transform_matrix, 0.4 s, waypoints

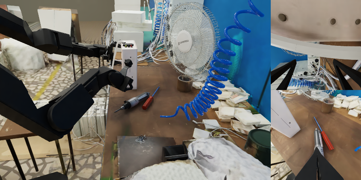R 570 45 97, 71 28 -64, 38 -92 2, 0. L 653 417 127, 87 -48 -14, -15 4 -99, 99. Camera 277 -739 546, 33 81 -48, 93 -37 0
right matrix: 0.588 0.380 0.714 0.570 0.259 -0.925 0.279 0.045 0.767 0.021 -0.642 0.097; gripper: 0.000
left matrix: -0.477 -0.145 0.867 0.653 -0.878 0.036 -0.477 0.417 0.038 -0.989 -0.145 0.127; gripper: 0.099

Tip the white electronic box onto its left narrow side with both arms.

right matrix: 0.573 0.371 0.731 0.571 0.245 -0.928 0.279 0.049 0.782 0.020 -0.623 0.108
left matrix: -0.476 -0.145 0.867 0.653 -0.878 0.036 -0.476 0.417 0.038 -0.989 -0.145 0.127
